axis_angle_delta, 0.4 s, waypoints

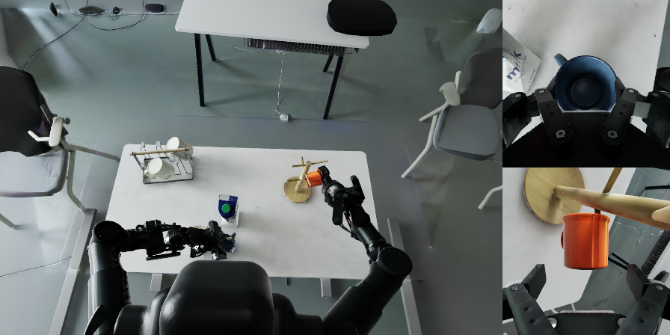R 554 -331 181, 65 6 -76, 69 37 62, 88. L 305 37 62, 16 -55 -82, -96 -29 0, 67. Camera 19 -46 1272, 47 1 -88, 6 -100 2

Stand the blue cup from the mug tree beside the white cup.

right position: 0.0 0.0 0.0; rotation: 0.32 0.46 -0.83 0.1; gripper: 8.9
left position: -0.1 0.0 -0.8; rotation: 0.30 0.92 -0.26 0.3; gripper: 2.5
